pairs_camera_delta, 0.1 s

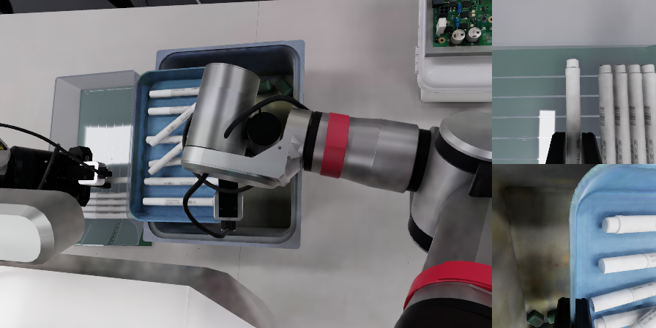R -21 -12 742, 3 14 99, -100 -2 3, 2. L -300 33 940, 65 12 75, -1 99 -15, 12. Camera 856, -26 -14 -96

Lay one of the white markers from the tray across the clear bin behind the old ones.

R: position x=+0 y=+0 z=+0 rotation rx=+0.1 ry=+0.0 rz=+0.0 grip=-2 | L: position x=-1 y=+0 z=-1 rotation rx=+0.0 ry=-0.1 rz=-0.1 grip=+15
